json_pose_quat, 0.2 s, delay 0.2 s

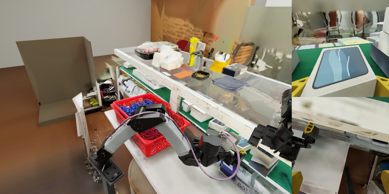R 278 -253 189, 47 2 -88, 2 -100 -1, 94. L 410 -128 35, 94 -33 -4, -33 -94 -5, 67. Camera -244 -212 579, 62 61 -49, 70 -72 0
{"right": {"position": [0.278, -0.253, 0.189], "rotation": [0.007, -0.970, -0.006, -0.243], "gripper": 0.094}, "left": {"position": [0.410, -0.128, 0.035], "rotation": [0.098, 0.710, -0.138, 0.684], "gripper": 0.067}}

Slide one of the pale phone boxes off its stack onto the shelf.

{"left": {"position": [0.427, -0.132, 0.049], "rotation": [0.129, 0.669, -0.092, 0.727], "gripper": 0.025}}
